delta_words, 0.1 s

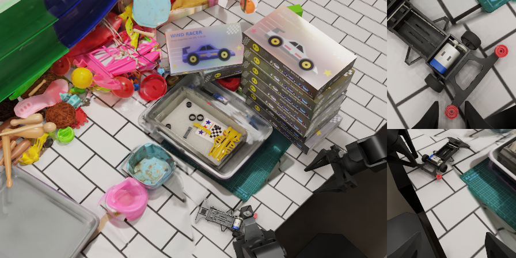R 301 1043 466, -80 57 -18, -21 0 98, 59. L 133 1124 334, -16 86 48, 95 0 31, 24. Camera 1151, 0 86 51, 100 0 0

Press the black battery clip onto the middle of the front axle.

R right 0 tipaway 0 open 1 L up 8 away 1 tipaway 0 open 2
